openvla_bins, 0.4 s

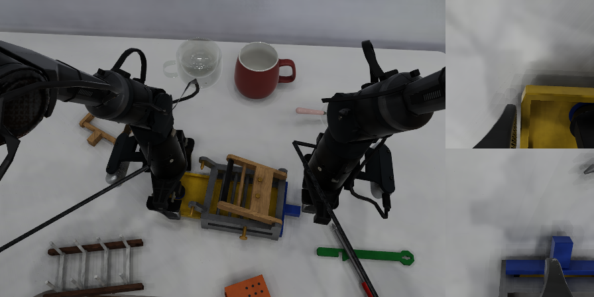R 143 79 683, -10 53 84, -15 83 -54, 36. L -79 73 752, 14 59 80, 14 -81 57, 91. Camera 694, 0 -54 -84

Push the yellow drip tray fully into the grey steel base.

122 131 133 128 128 128 90 128 127 128 130 129 128 231
